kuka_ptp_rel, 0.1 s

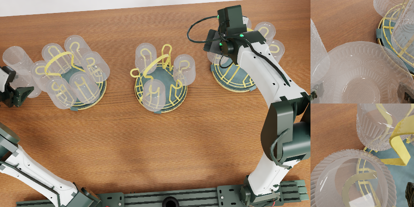R joints 8 109 86 -37 13 26, 474 -218 149, 52 -16 -84, -36 -93 -4, 92. L joints 46 138 106 -54 55 84, 422 490 73, 62 -54 -57, -65 -76 1, 77. Camera 15 32 903, 34 0 -94, -6 -100 -2

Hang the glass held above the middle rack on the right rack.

R: PTP_REL {A1 0.18, A2 -0.83, A3 1.55, A4 -2.60, A5 0.05, A6 0.20}
R: GRIP(92.9)
L: PTP_REL {A1 0.70, A2 -0.63, A3 3.12, A4 -5.00, A5 -0.06, A6 1.46}
L: GRIP(35.8)
